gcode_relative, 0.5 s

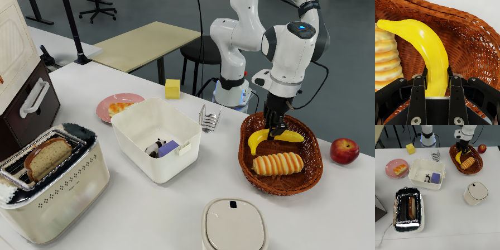R 347 317 63, 1 -1 -100, -77 -64 0, 32. Camera 1011 460 626, -62 -44 -65, -58 81 0

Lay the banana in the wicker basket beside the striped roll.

G91 G1 X0.7 Y0.2 Z-19.9 A0.2 B-0.1 C-0.1 S0.1
